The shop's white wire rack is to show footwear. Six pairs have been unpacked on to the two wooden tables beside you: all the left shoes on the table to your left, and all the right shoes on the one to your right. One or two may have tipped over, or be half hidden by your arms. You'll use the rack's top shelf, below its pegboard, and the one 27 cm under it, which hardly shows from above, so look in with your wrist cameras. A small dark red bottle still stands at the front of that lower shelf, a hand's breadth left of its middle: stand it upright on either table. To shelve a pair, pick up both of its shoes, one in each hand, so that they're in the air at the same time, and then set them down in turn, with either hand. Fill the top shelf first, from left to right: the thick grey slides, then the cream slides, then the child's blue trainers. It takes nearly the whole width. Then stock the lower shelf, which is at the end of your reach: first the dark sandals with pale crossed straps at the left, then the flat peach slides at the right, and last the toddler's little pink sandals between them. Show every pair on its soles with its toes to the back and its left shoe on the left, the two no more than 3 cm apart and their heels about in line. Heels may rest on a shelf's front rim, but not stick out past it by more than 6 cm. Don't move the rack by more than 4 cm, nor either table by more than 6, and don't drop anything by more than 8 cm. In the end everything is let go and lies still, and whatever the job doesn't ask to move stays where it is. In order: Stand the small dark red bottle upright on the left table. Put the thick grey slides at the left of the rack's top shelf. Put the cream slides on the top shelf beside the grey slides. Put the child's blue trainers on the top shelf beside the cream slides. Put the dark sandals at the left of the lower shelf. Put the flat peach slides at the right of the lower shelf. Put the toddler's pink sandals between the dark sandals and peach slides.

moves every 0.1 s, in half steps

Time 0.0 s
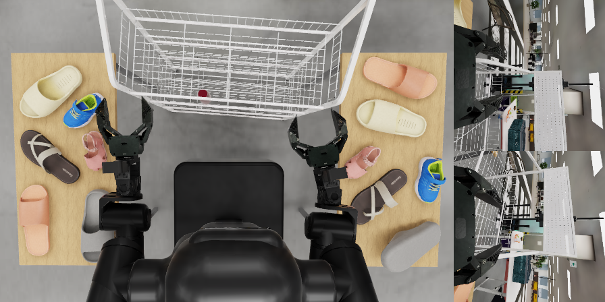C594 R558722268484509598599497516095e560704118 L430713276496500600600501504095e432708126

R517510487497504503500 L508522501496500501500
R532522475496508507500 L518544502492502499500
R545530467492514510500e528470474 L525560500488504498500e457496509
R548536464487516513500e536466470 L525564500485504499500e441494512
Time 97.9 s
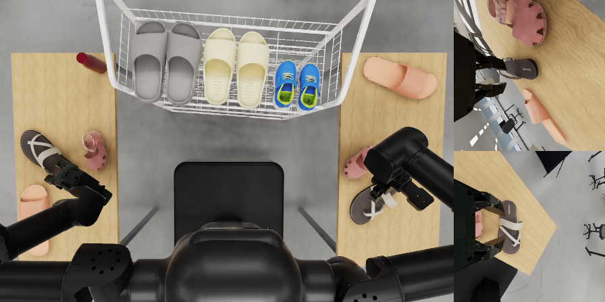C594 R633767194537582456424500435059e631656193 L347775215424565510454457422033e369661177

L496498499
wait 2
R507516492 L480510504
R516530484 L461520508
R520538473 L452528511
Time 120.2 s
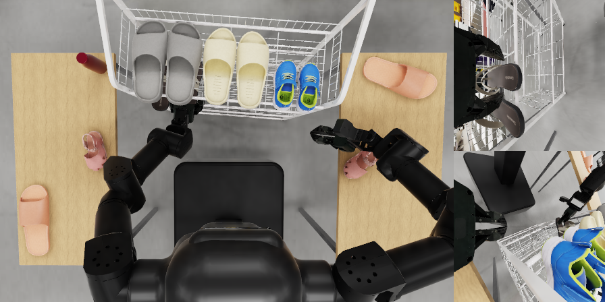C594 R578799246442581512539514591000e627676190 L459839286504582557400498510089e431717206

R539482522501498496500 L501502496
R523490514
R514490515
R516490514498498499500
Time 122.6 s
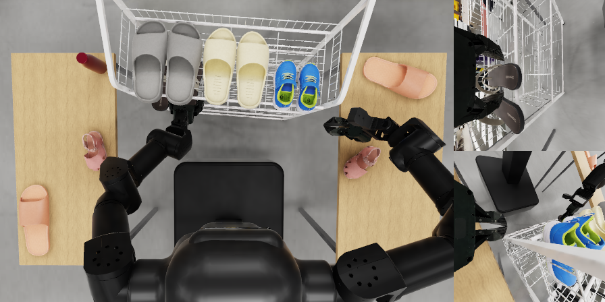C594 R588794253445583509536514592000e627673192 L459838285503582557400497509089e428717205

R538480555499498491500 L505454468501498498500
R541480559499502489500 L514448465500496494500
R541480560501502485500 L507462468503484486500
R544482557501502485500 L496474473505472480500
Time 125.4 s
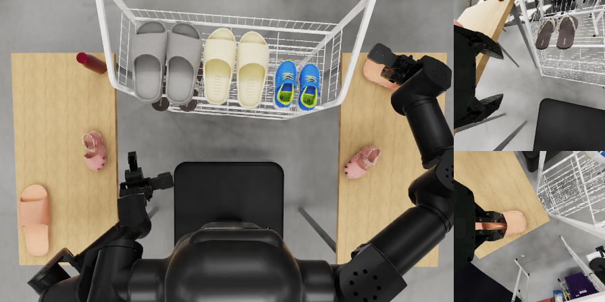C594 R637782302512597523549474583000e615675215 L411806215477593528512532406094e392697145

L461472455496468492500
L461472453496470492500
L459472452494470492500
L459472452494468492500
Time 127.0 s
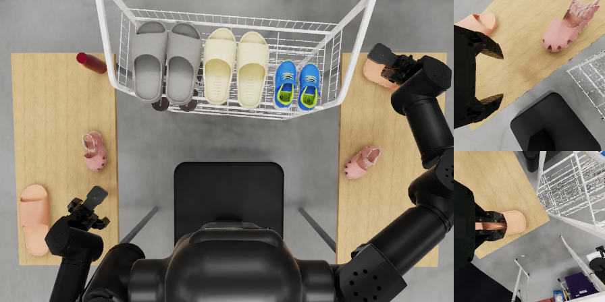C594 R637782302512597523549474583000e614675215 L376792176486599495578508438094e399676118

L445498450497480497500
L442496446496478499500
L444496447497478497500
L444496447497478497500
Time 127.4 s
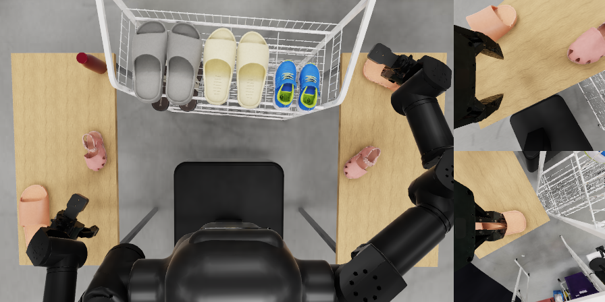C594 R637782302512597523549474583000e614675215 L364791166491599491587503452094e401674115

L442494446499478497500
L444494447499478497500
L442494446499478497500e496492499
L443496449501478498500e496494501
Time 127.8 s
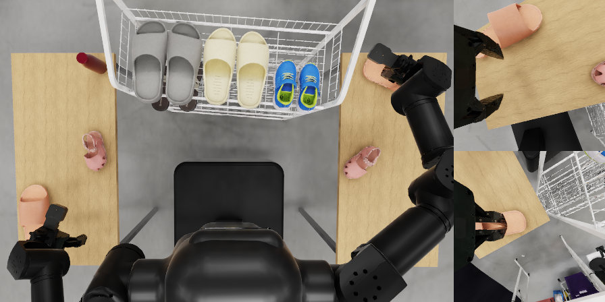C594 R637782302512597523549474583000e614675215 L354790156496599491594500465094e402673115

L439494450501478498500
L440494452501478498500
L436494457503480499500
L438496460504480499500
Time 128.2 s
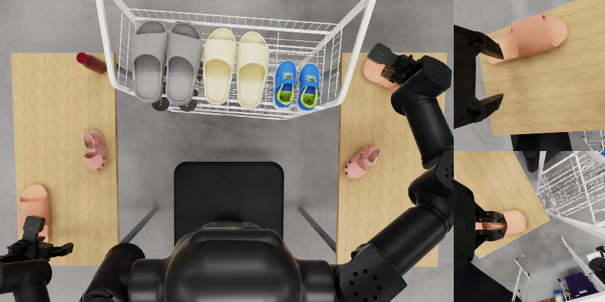C594 R637782302512597523549474583000e614675215 L342789147500600492598499479094e400674116

L436496459504478501500
L435496461504478499500
L459498478502488501500
L463498479502488501500
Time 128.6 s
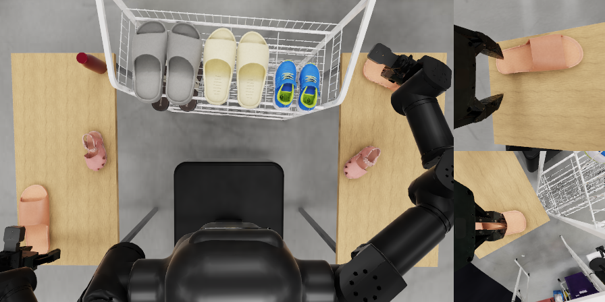C594 R637782302512597523549474583000e614675215 L332788142501600495600498491094e397676119

L462498481504486499500
L458496475504486501500
L478500484502492501500
L481498487501492503500
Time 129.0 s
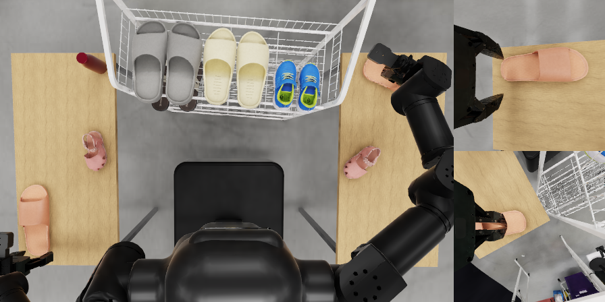C594 R637782302512597523549474583000e614675215 L326788138501600497600499498094e395677122

L480498491504492501500
L479498488504492501500
L482498490501494503500
L484498490502494501500
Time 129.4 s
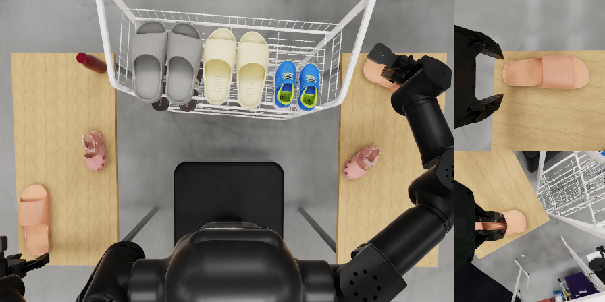C594 R637782302512597523549474583000e614675215 L323788137500600499600500502094e394678123

L486498493
L484500490501494503500
L486500491501494503500
L491500495
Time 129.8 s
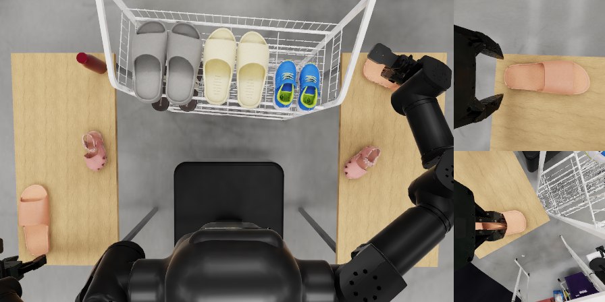C594 R637782302512597523549474583000e614675215 L320787135500600500600500505094e393679124

L496500499
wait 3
R496504501
R493510502
R494510500
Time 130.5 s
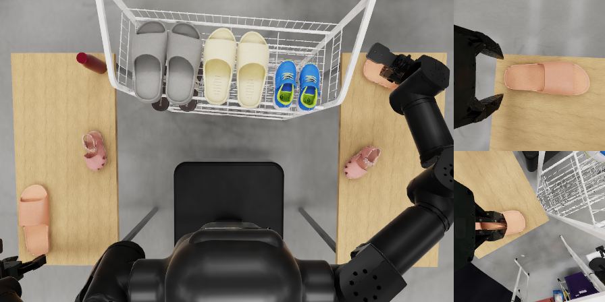C594 R637783302513596523549474583000e614675216 L320787135500600500600500506094e393679125

R494512498
R494512500
R492510499
R492510499
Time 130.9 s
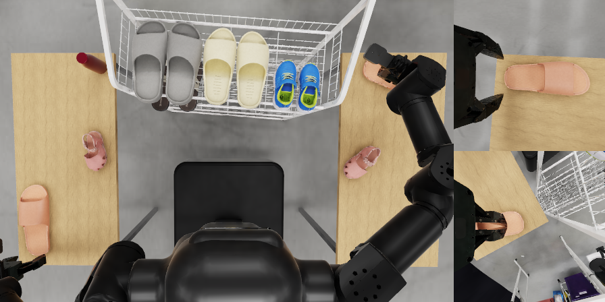C594 R635785302513596523549474583000e613677216 L320787135500600500600500506094e393679125

R491512501
R492512499
R498510499
R501512498
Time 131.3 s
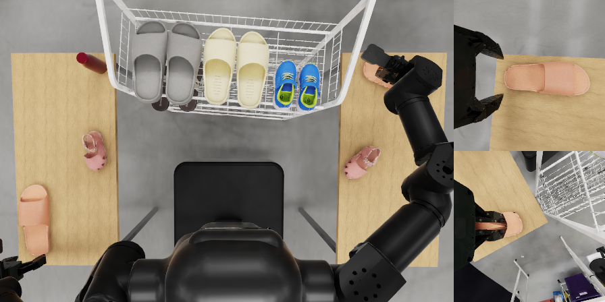C594 R635787302513596523549474583000e612678217 L319787135499600500600501506094e393679125

R498514499
R498514499
R500514500
R501514498
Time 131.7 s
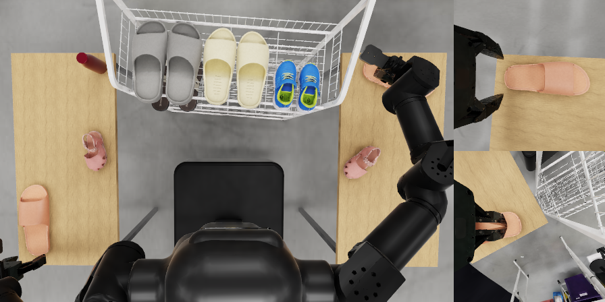C594 R634789303513596523549474583000e610679218 L319787135499600500600501506094e393679125

R501514498
R499514497
R498514499
R501514498
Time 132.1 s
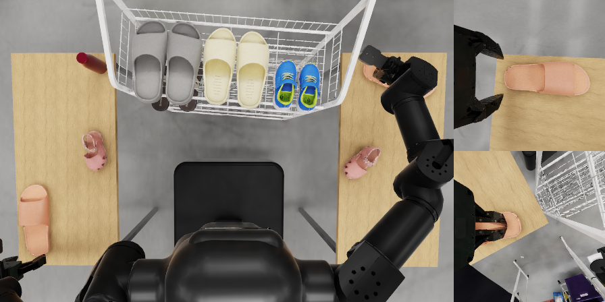C594 R635791303513596523549473583000e608681219 L319787135499600500600501506094e393679125

R500500500
R500500500
hold
hold
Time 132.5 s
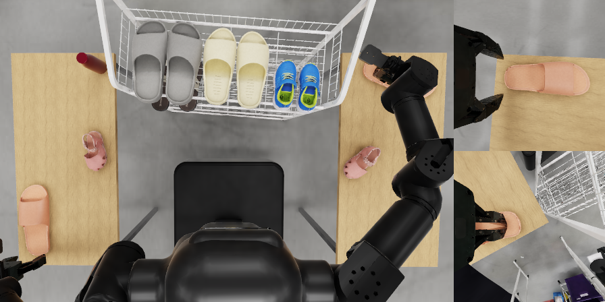C594 R635791303512596523549474583000e608681219 L319787135499600500600501506094e393679125

R496502482500488500500
R490502463500474500500
R492506449500470500500
R487508451500470500500
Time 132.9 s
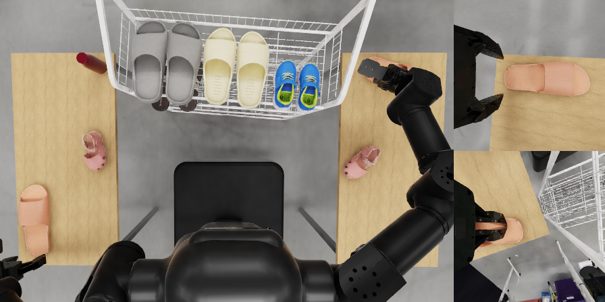C594 R634791297509596526534472590000e616678212 L319787135499600500600501506094e393679125

R490510450497470501500
R492512449497470501500
R498512444497470501500
R499510441496470501500
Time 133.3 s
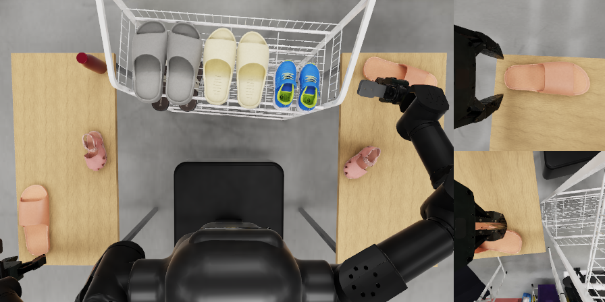C594 R633793287503596527513473595000e622675204 L319787135499600500600501506094e393679125

R507504448498470499500
R507506454500472500500
R511510451499472502500
R514510452499472502500
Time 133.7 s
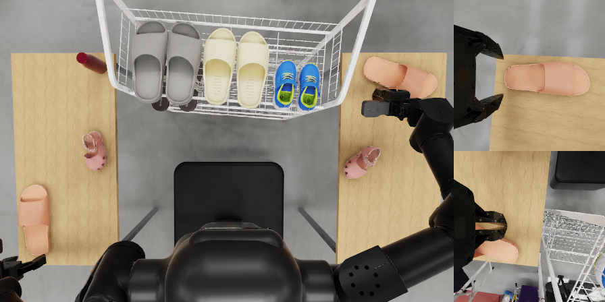C594 R633794278496596527491473596000e625672199 L319787135499600500600501506094e393679125

R524508453499472497500
R524508455499472497500
R515508474500486500500
R522508474498488499500
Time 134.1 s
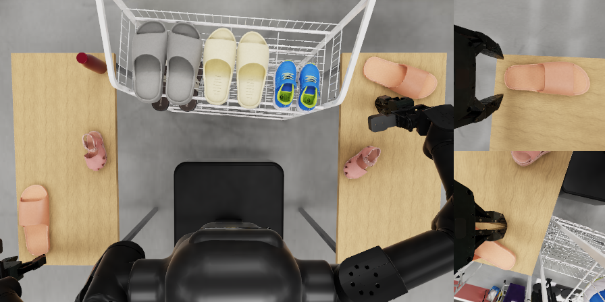C594 R636795273492596527475472593000e626672198 L319787135499600500600501506094e393679125

R522508467498482499500
R523506463496484499500
R518508472497492497500
R514506477497492497500
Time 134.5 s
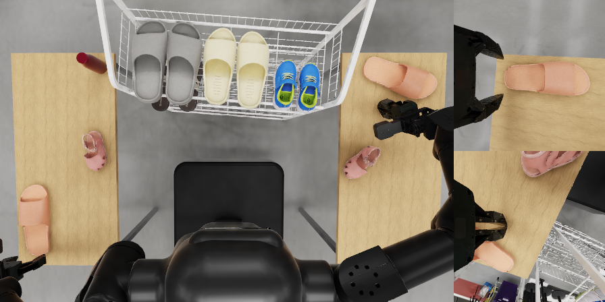C594 R638795269489596526466471590000e626672198 L319787135499600500600501506094e393679125

R517504474497490497500
R519502470496490499500
R517502474496492499500
R515502480498492499500
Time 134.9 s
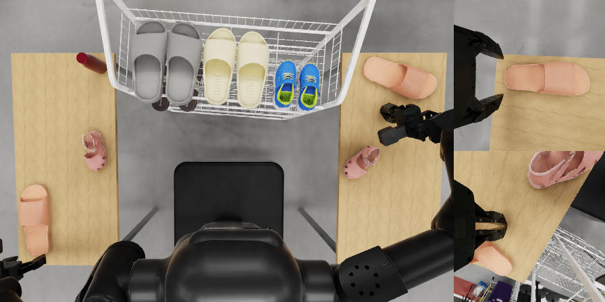C594 R640795266488596524460473587000e625672198 L319787135499600500600501506094e393679125

R512504483498490499500
R508504488
R507504492
R507504492
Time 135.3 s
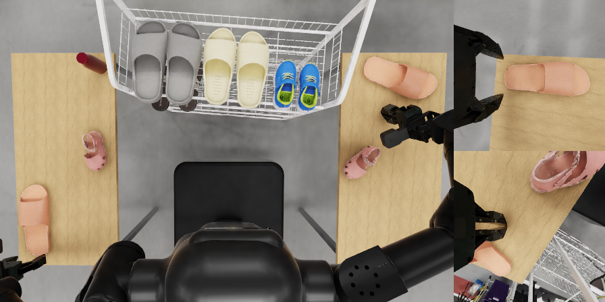C594 R641795265486596524457472586000e625673199 L319787135499600500600501506094e393679125

R507504492
R507502492
R500500500500500500500
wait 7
R500484506502496494500
R500466513504492489500
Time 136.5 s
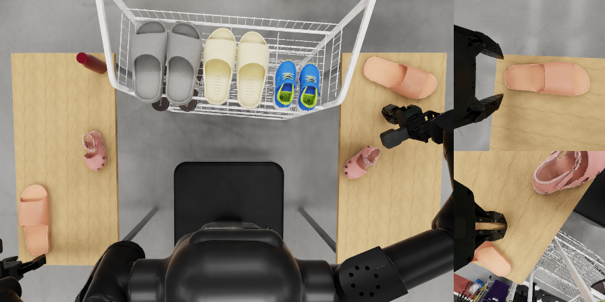C594 R642793265490597524454474585000e626671197 L319787135499600500600501506094e393679125

R492458529510486482500
R485462539514482477500
R475466549514480477500
R477470554513478475500
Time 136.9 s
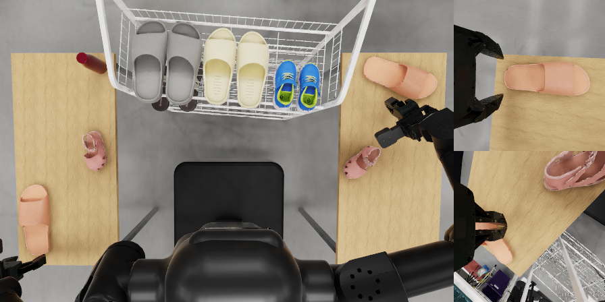C594 R642787271502595530441476578000e629665192 L319787135499600500600501506094e393679125

R479476562513480475500
R482480564512482477500
R481486568512480477500
R483490568512482477500
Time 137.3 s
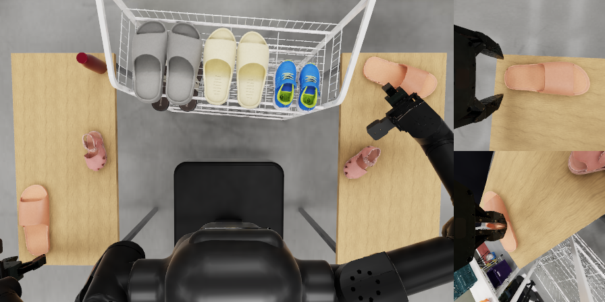C594 R639783286517590541425484565000e628667196 L319787135499600500600501506094e393679125

R484496564510482476500
R487498563510482478500
R493500563510484478500
R499500565510486476500
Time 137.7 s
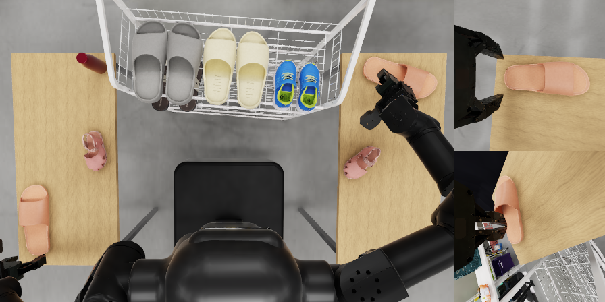C594 R637783297524584549417492555000e624670202 L319787135499600500600501506094e393679125

R497504558509488480500e474534527
R501506547507490486500e476530521
R505508535505494491500
R503502522502496494500
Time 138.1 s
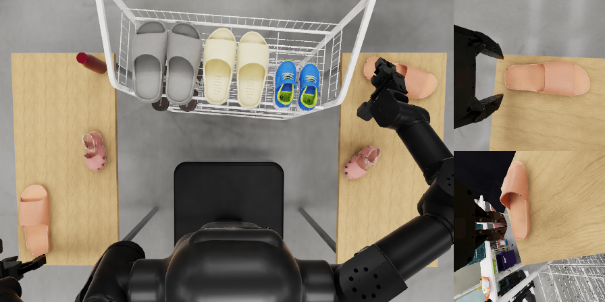C594 R636784308529578556412499547000e619676208 L319787135499600500600501506094e393679125

R503504516
R504504518
R501502522
R505502516
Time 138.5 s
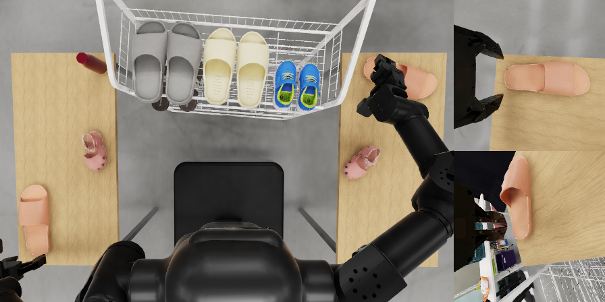C594 R637785312530577556412500547000e616677211 L319787135499600500600501506094e393679125

R503500516
R501500515
R500502517
R502502513
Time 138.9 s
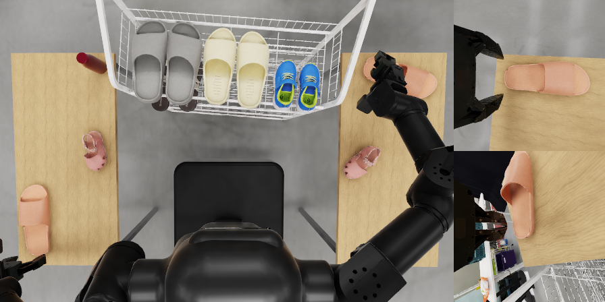C594 R637786314530577556412500547000e614679213 L319787135499600500600501506094e393679125

R502498507
R501498503
hold
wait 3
R504512508
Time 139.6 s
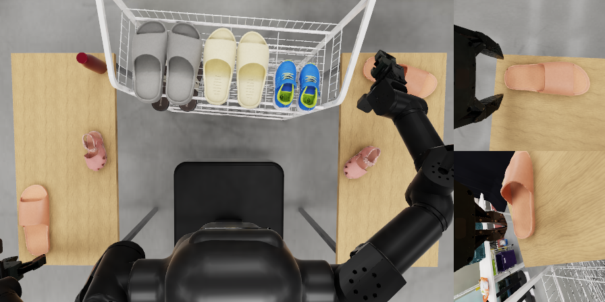C594 R637786316530577556412500547000e613679214 L319787135499600500600501506094e393679125

R508524513
R512530508
R518528504
R514522503
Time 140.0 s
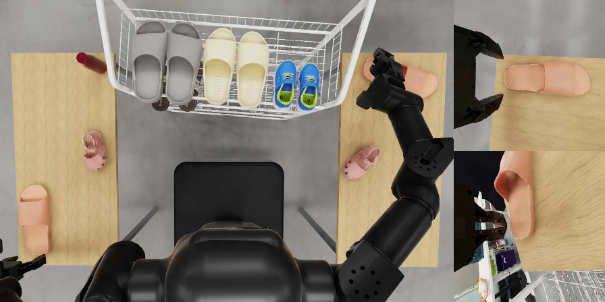C594 R638791318529577556411500547000e607684218 L319787135499600500600501506094e393679125

R510516501
R508510494
R504508489
R500504483
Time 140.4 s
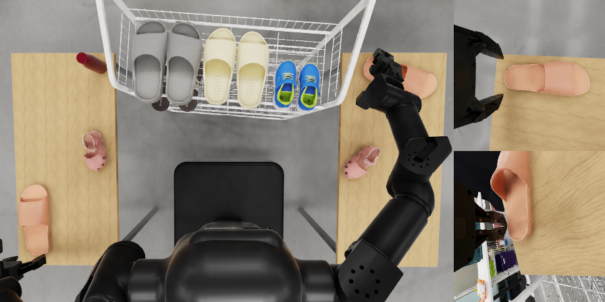C594 R639793318530577556412500547000e605685219 L319787135499600500600501506094e393679125

R496502482
R490502473497500501500
R483502469
R483504458495502502500
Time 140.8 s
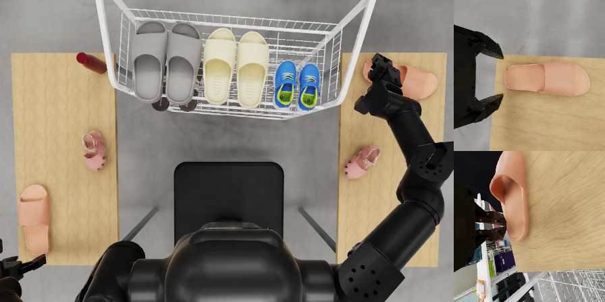C594 R637792313530578555412501548000e611682214 L319787135499600500600501506094e393679125

R479506450494502504500
R478506446494502504500
R480508442492504504500
R482510441492506506500
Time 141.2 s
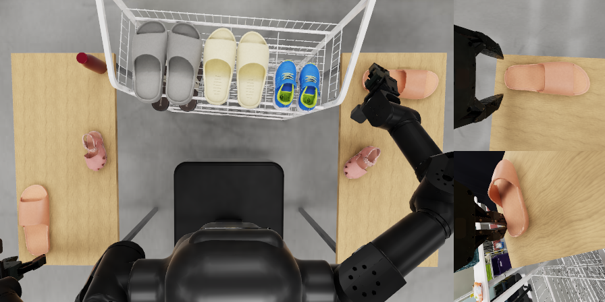C594 R635792305531580552414500550000e617679209 L319787135499600500600501506094e393679125

R487510440492506506500
R492512438492506504500
R493512434492508504500
R498512432492508504500
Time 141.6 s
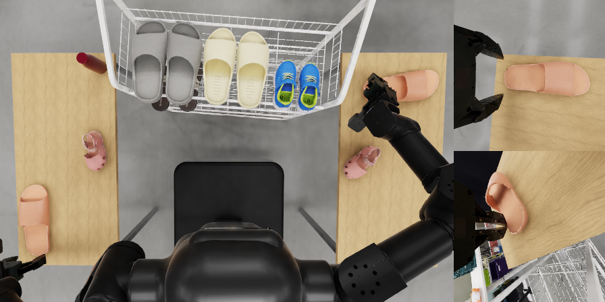C594 R634791294531582548417499556000e622676203 L319787135499600500600501506094e393679125

R500514432490508505500
R504514432490512505500
R508514429490512503500
R511516432490512503500
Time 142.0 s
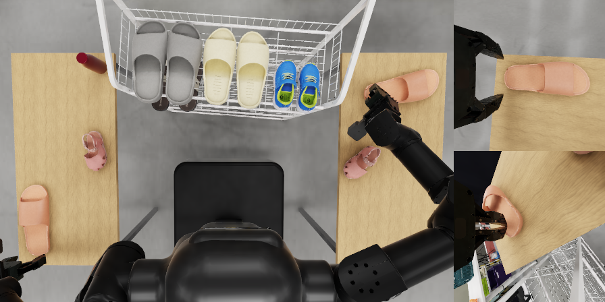C594 R635791284532585542422499562000e625674198 L319787135499600500600501506094e393679125

R514516435490512505500
R511508443492512504500e512496470
R511502449493512502500e512494472
R502488456496512501540
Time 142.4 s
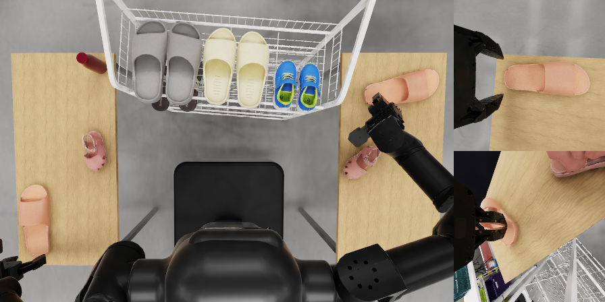C594 R638791275534587536428500569003e627672193 L319787135499600500600501506094e393679125

R498474463498514499540
R495474465500514500540
R495482458499512502540
R498494455499512502540
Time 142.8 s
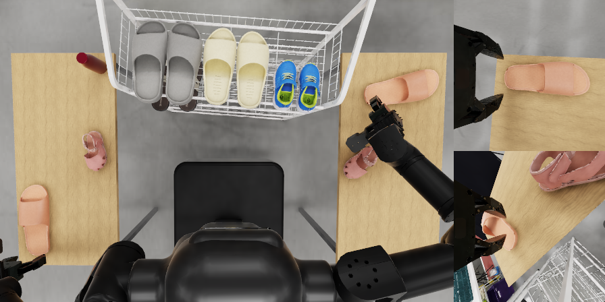C594 R637786268537587532435500576055e630669189 L319787135499600500600501506094e393679125

R500500462500510500540
R496506467498508499532
R501504477498504499520
R501504484500504500509
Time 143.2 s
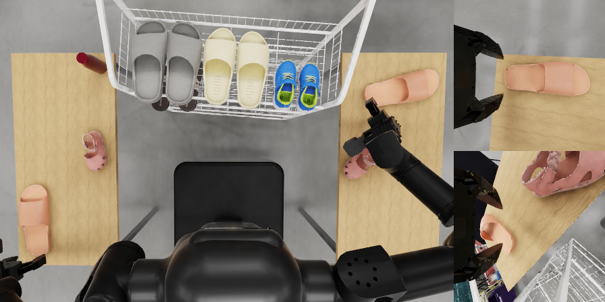C594 R637787263539587530438500579092e630668187 L319787135499600500600501506094e393679125

R504506482
R501508479498504499500
R503506480
R504506482500504500500
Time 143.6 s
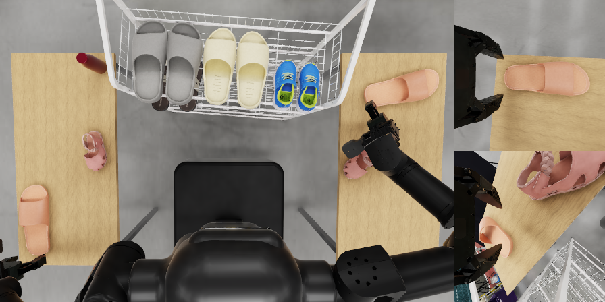C594 R637788260540587529441500581095e630668186 L319787135499600500600501506094e393679125

R504508482500506500500
R502504488
R498502493
R499502496
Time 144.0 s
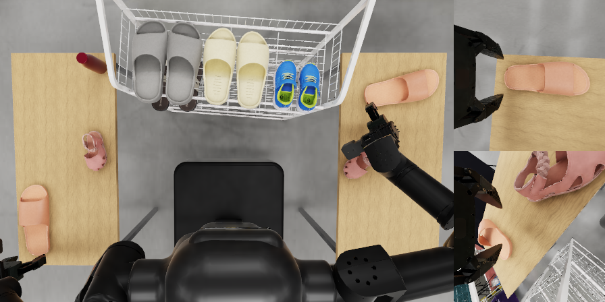C594 R638789259541587528443500582095e630669186 L319787135499600500600501506094e393679125

R499502496
R499502496
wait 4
R497500514497508509500
R493500527492516516500
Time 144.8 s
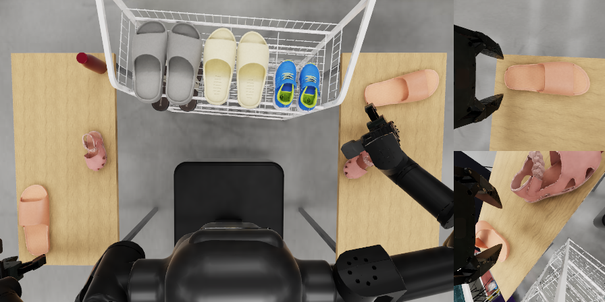C594 R636790258537590524446500584095e630669187 L319787135499600500600501506094e393679125

R493492551495520520500
R491496552494522523500
R493496552492522523500
R493496552492522523500
